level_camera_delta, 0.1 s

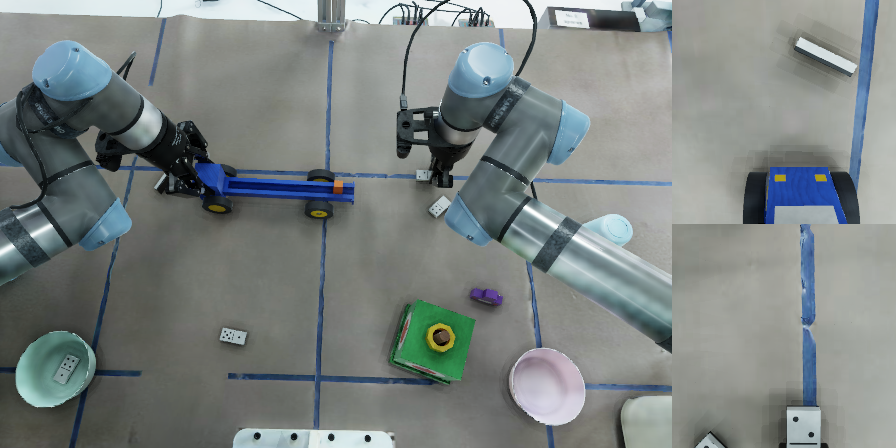R 207 781 395, 2 100 0, 4 0 100, 22. L -227 735 360, 34 94 -3, 3 2 100, 47. Camera 807, 1 94 35, 100 -1 0

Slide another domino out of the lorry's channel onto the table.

R498504499500500500478 L500500500500500500459
